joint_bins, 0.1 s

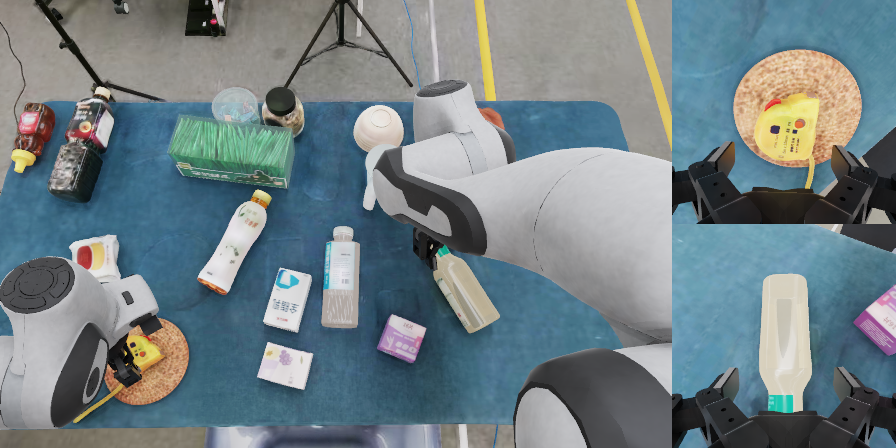R joints -5 26 12 -115 -18 111 122, 481 -242 91, -43 -26 -86, -52 85 0, 85. L joints 38 -15 -29 -174 5 155 10, 267 329 79, -13 15 -98, -77 -63 0, 85. Camera 223 -39 846, 37 2 -93, 8 -100 1

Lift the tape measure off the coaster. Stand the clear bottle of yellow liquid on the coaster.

128 129 127 124 127 133 129 255 135 135 123 128 138 134 119 254
